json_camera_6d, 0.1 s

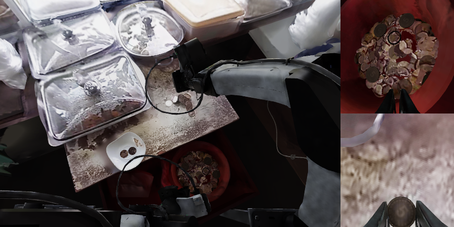R 44 -125 659, -20 -20 96, 94 -30 13, 28. L 50 241 589, 49 -17 85, 36 93 -2, 8. Camera 566, -1 -42 -91
{"right": {"position": [0.044, -0.125, 0.659], "rotation": [-0.264, -0.931, -0.252, 0.944, -0.303, 0.131], "gripper": 0.028}, "left": {"position": [0.050, 0.241, 0.589], "rotation": [0.795, -0.316, -0.519, 0.356, 0.934, -0.023], "gripper": 0.008}}

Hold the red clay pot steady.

{"right": {"position": [0.042, -0.128, 0.656], "rotation": [-0.260, -0.929, -0.264, 0.943, -0.303, 0.137], "gripper": 0.023}, "left": {"position": [0.035, 0.261, 0.606], "rotation": [0.844, -0.287, -0.454, 0.297, 0.953, -0.051], "gripper": 0.007}}
